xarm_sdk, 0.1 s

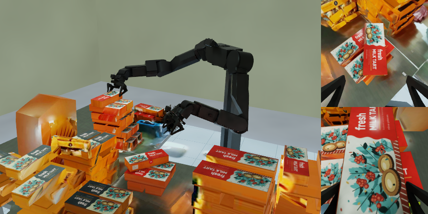R 634 -346 337, 54 46 -70, 64 -77 -1, 99. L 454 216 274, 70 5 -71, 7 -100 0, 99. Camera 1048 1675 984, -33 -88 -34, -94 35 0
right.set_servo_cartesian([634.3, -346.0, 337.5, -179.1, -45.4, 39.3])
right.set_gripper_position(843)
left.set_servo_cartesian([453.6, 215.6, 274.5, 179.8, -44.8, 4.4])
left.set_gripper_position(840)

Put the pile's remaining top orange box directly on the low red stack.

right.set_servo_cartesian([635.4, -342.3, 335.5, -179.3, -45.0, 39.6])
right.set_gripper_position(848)
left.set_servo_cartesian([453.6, 215.6, 274.4, 179.8, -44.8, 4.5])
left.set_gripper_position(848)
